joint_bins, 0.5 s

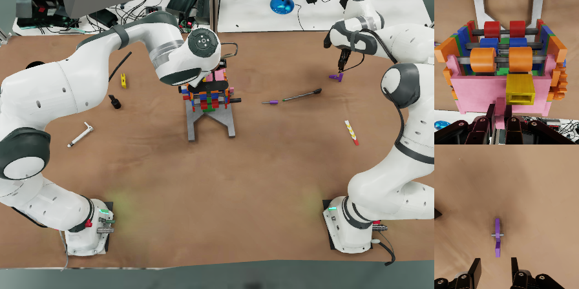R joints -13 40 13 -86 -23 116 -50, 680 -603 111, -10 -19 -98, 87 -50 0, 42. L joints -28 7 -29 -103 31 122 106, 455 35 371, 45 2 -89, -9 100 -3, 13. Camera -177 3 1172, 39 0 -92, -1 -100 0

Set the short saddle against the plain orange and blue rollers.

128 128 128 128 128 128 128 127 128 127 128 127 127 129 128 89
